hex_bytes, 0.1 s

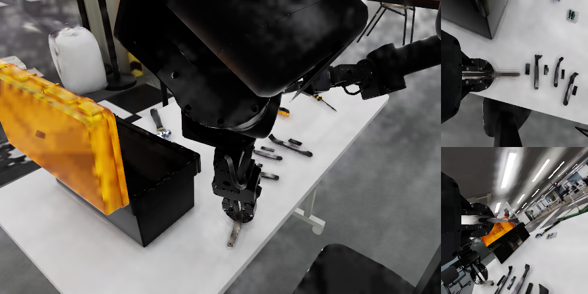R 118 338 779, -98 -3 -22, 10 82 -57, 15. L 41 525 504, 9 96 28, 95 0 -33, 12. Camera 544, 0 57 82, 100 0 0

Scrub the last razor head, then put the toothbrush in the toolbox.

81480C7F07A882E748FFF8178057B5800800800FFF
